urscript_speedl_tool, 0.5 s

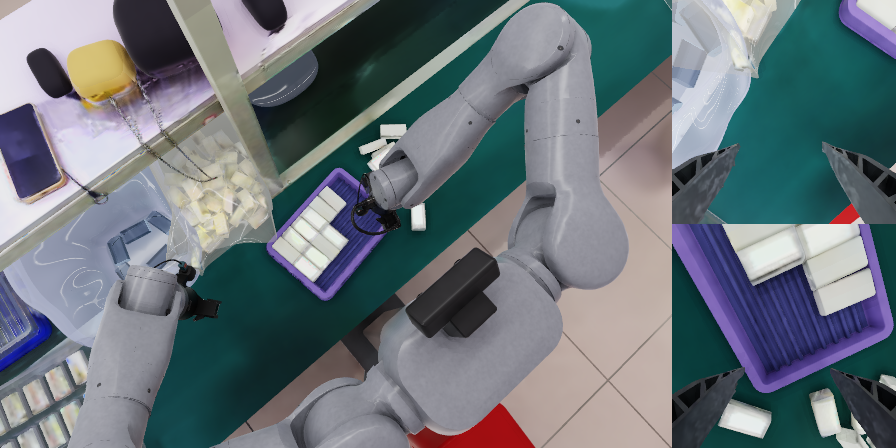R 100 1010 284, -9 99 9, -42 -12 90, 82. L -306 957 41, 0 100 0, 98 0 -19, 81. Camera 1089, 0 97 23, 100 0 0

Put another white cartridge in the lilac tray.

speedl(in_tool([-0.170, -0.078, 0.027, 0.16, -0.12, 0.70]), a=5) # right
rq_move(0) # right
speedl(in_tool([0.000, 0.000, 0.000, 0.00, 0.00, 0.00]), a=5) # left
rq_move(1) # left
